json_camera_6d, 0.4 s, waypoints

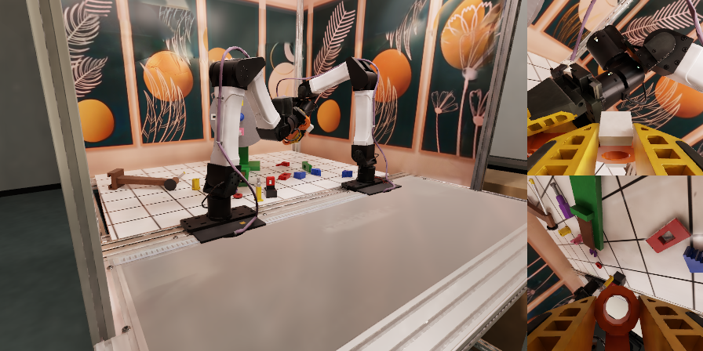R 97 -150 1192, -51 82 -26, 79 57 25, 34. L 125 -224 1122, 32 -36 88, 60 -64 -48, 26. Camera 328, 0 -96 -26
{"right": {"position": [0.097, -0.150, 1.192], "rotation": [-0.347, 0.075, 0.935, 0.786, 0.566, 0.247], "gripper": 0.034}, "left": {"position": [0.125, -0.224, 1.122], "rotation": [-0.732, -0.681, -0.010, 0.600, -0.638, -0.482], "gripper": 0.026}}

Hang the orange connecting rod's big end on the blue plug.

{"right": {"position": [0.097, -0.150, 1.191], "rotation": [-0.348, 0.077, 0.934, 0.786, 0.568, 0.246], "gripper": 0.046}, "left": {"position": [0.125, -0.222, 1.123], "rotation": [-0.730, -0.684, -0.008, 0.603, -0.638, -0.478], "gripper": 0.015}}
